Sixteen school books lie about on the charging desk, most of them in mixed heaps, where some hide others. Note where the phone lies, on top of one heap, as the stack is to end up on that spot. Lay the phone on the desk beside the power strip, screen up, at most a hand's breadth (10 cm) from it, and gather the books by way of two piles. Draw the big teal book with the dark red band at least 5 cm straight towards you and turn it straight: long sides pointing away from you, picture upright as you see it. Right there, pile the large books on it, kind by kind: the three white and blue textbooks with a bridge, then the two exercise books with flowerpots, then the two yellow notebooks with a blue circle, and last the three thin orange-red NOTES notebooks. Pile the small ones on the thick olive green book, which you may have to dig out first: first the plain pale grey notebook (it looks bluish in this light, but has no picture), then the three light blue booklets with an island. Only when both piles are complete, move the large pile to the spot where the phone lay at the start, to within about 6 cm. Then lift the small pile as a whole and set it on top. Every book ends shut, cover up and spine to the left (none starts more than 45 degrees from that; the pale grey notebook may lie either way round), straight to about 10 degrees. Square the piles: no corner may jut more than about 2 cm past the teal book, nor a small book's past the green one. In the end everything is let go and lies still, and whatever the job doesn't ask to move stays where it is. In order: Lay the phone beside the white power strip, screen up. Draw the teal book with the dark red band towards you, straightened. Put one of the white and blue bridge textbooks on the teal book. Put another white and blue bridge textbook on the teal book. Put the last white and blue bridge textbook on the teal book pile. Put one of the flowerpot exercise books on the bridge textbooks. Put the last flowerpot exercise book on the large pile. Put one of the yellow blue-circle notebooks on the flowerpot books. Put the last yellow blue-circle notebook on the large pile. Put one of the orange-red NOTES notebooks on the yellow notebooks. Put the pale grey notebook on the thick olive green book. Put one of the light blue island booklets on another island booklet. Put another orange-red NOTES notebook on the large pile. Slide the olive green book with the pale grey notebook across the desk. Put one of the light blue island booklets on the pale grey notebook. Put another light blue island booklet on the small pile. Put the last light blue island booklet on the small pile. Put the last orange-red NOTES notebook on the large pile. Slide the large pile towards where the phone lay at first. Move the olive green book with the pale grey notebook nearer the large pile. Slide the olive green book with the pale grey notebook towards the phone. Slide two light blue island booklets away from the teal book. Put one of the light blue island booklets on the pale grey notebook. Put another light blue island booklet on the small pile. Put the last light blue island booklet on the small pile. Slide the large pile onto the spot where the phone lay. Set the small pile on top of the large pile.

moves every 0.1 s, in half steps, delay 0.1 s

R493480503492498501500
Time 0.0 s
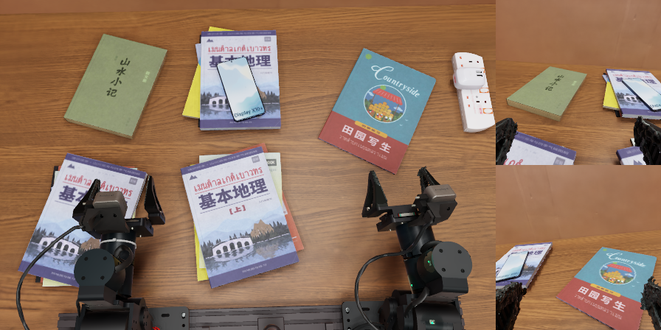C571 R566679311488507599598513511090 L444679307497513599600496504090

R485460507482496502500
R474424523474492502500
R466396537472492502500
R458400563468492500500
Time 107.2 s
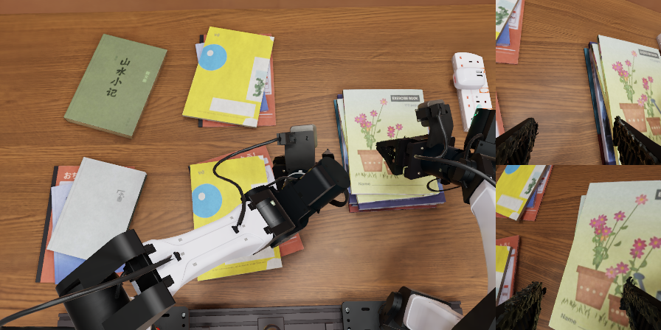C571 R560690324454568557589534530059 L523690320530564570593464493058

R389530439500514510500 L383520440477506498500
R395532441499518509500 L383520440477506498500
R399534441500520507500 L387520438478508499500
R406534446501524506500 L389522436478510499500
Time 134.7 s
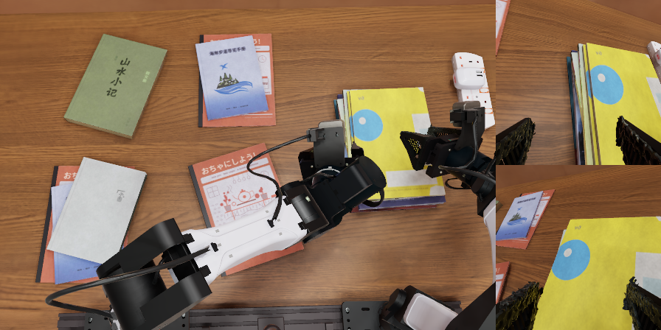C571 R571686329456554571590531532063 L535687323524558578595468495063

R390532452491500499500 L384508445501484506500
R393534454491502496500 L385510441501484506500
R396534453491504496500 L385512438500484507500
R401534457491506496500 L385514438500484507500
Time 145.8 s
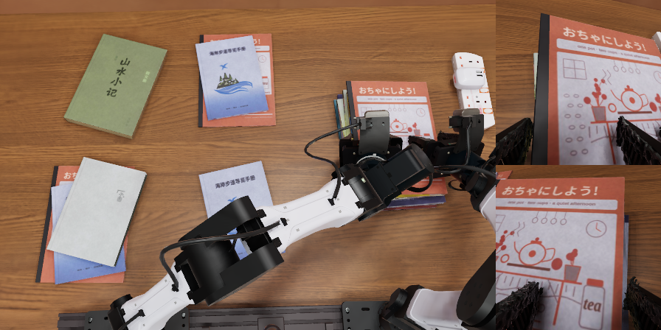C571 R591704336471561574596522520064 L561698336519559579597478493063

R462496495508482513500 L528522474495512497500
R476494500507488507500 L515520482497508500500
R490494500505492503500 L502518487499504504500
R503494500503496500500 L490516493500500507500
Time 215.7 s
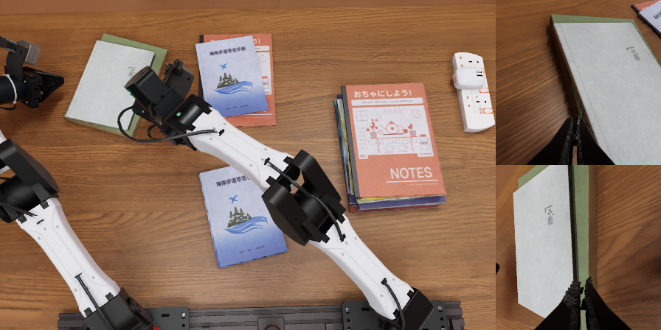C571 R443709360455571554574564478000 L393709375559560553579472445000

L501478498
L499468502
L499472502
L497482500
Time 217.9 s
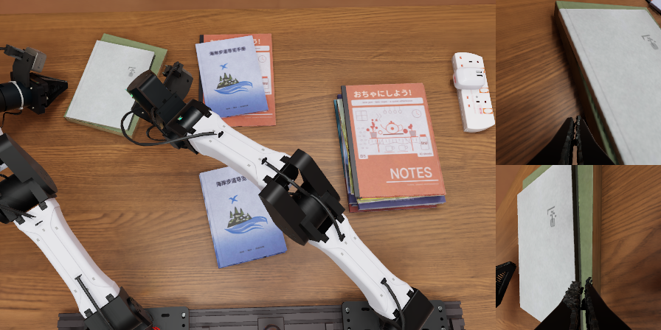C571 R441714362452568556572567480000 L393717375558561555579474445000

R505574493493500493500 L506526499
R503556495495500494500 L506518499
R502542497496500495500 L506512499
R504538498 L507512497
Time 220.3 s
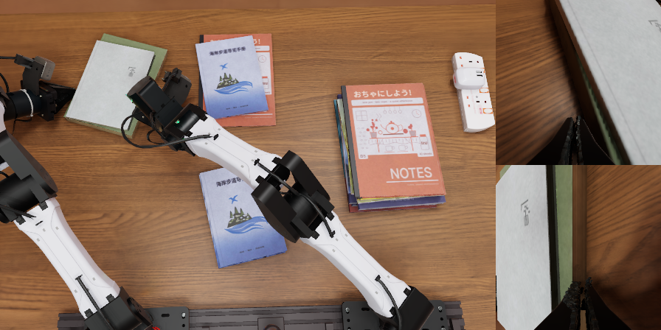C571 R440720363453569555573565479000 L397721374561558554578471444000

R457500464493486510500 L549498493494506488500
R447488460494482513500 L553496494494508484500
R438476456495480518500 L564492496495510479500
R432462447495476521500 L566486493495510479500
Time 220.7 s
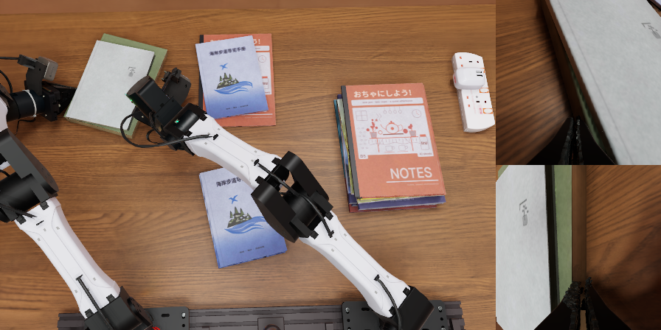C571 R439720363454569555573565479000 L398721374561558554578471444000

R428450439494474523500 L569478490496508478500
R428442435495472524500 L569472482498508479500
R429432430495472524500 L569468478498508479500
R432434423495470524500 L572468470496508478500
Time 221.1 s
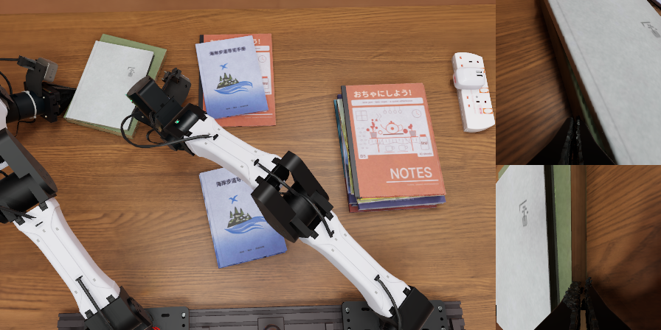C571 R440720363453569555572566479000 L397721372560558555579471445000

R434432419494470523500 L574470471498508479500
R435432412495468521500 L576470468499508477500
R433432408495468521500 L575470467501508478500
R433432404495466521500 L574472464501506478500
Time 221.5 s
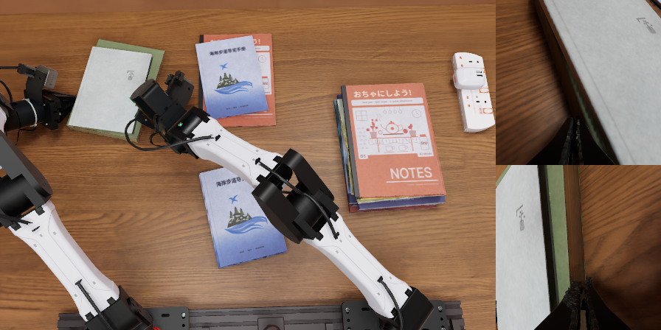C571 R442720361453569555572566479000 L399721367559558555579470447000

R431432400495464521500 L574472461501506478500
R430432394495464521500 L573474459501506478500
R427432392493462520500 L572474458501506478500
R428432388493462520500 L570474456501506481500
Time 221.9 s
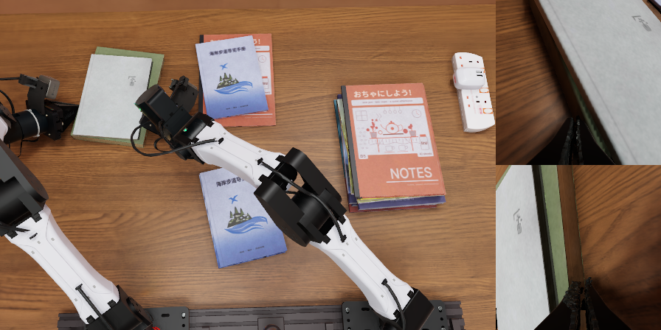C571 R444721356453570553573565479000 L401721360558558557580469449000

R426432386495460521500 L569476454501506481500
R427432382495460521500 L569476451501506481500
R428432380493458520500 L569476451501504481500
R427432378493458520500 L569478448501504481500
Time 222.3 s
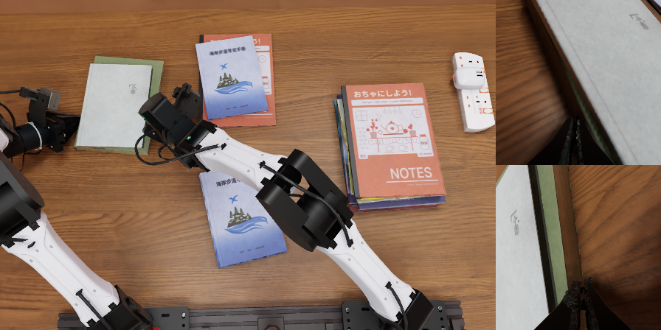C571 R446721352452571552574564481000 L403721354557558558582469452000

R428434376493458520500 L570478446501504481500
R430434374492456521500 L569478444501504481500
R429434372492456521500 L569480441501504481500
R430434370492456521500 L567480440503502482500
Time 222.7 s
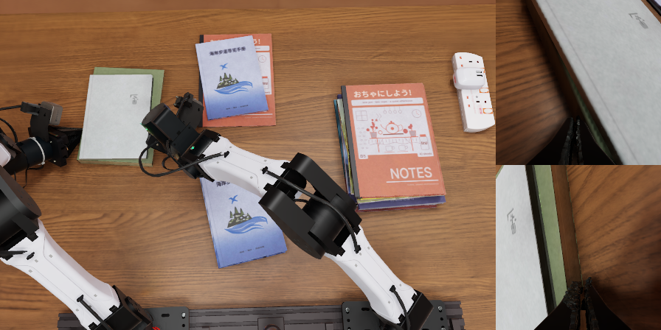C571 R448721345452572550576563483000 L405721345555558560583468455000

R430434370492456521500 L567480437503502482500
R431434368492456521500 L568482435501502481500
R434434368491456523500 L567482432503502482500
R436434365491454523500 L568484431504502483500
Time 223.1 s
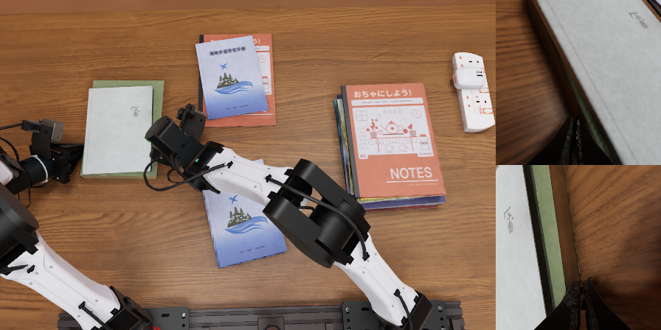C571 R451721336451573547578561486000 L407721335551559563586468460000

R438436363489454522500 L568484428504502483500
R437436360489454522500 L567484425504502483500
R438436359489454522500 L567486425506502485500
R441436358489454522500 L566486424505502486500
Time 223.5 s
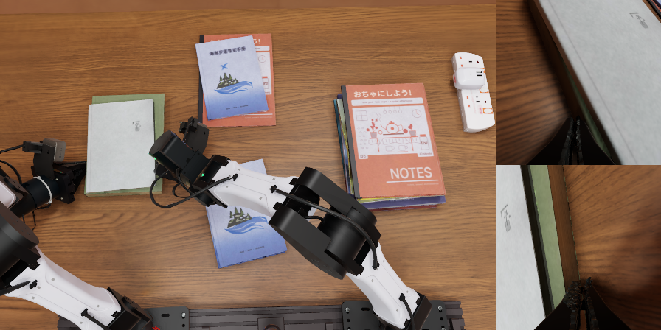C571 R453722328450575543580559490000 L410721325549559564587467464000

R442436356489454522500 L566486424506500487500
R444436360488456524500 L564486423506500487500
R446438361488456524500 L564488423506500487500
R448438363488456524500 L564488423505500489500
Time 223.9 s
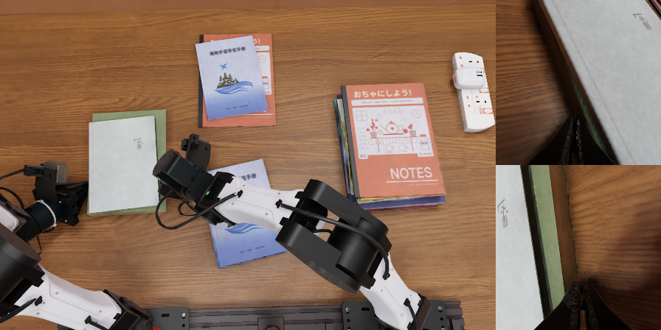C571 R456722316449577539582557495000 L412721312544560567590468470000

R449438364487456522500 L565490421505500489500
R451438365488458521500 L565492421504498488500
R453438366488458524500 L565492421504498491500
R455438370488460524500 L566494424503500490500
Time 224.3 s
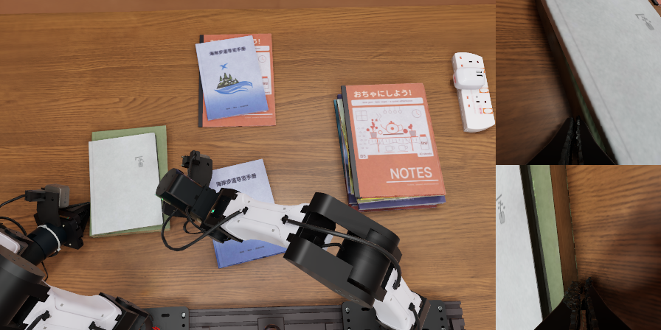C571 R458722307448578535583556499000 L415721302540560569591468475000

R454438374487460522500 L565496428501500491500
R451438385487462522500 L560498442503502492500
R450438394488464524500 L560498449503504492500
R450436404488466524500 L559500458501506491500
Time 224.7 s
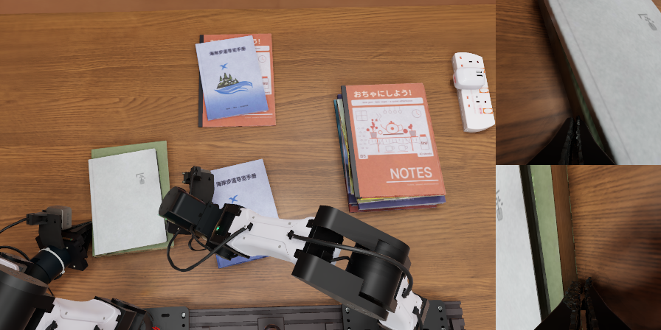C571 R459722299448579531584554503000 L416721293537561570592468479000

R450436411487468525500 L559500466500506490500
R469458436491478516500 L537494482502504497500
R488482458495486507500 L516490494506504502500
R503490468497490500500 L500488497507502505500
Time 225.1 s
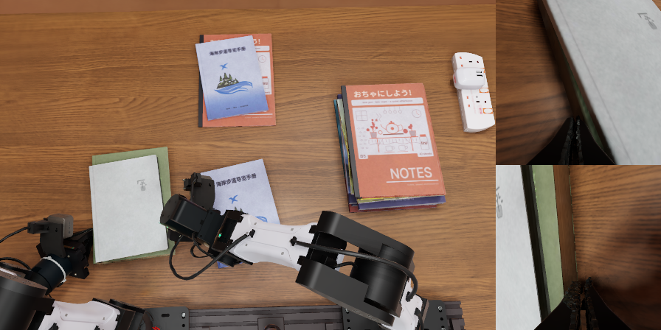C571 R460722297448580530584554504000 L417721290536561570593471477000

R519500477501494496500 L491488496507500507500
R528494478500494497500 L482484497505500506500
R534484483 L472480498504500505500
R534468490 L468470500505500506500
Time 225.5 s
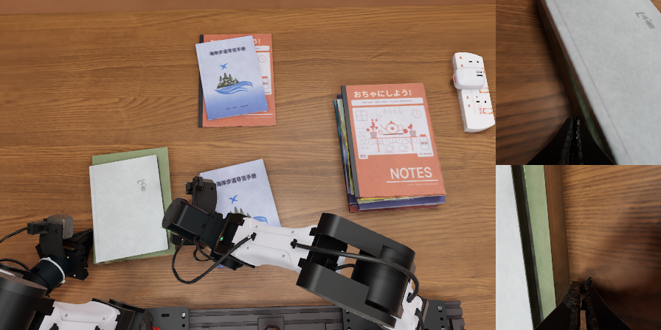C571 R463723294449581529585552505000 L416720290538561570592469477000

R527454492 L464460499506500509500
R520428492 L474438499506500509500
R516410494 L477418501505500513500
R507392497 L476398503507500517500
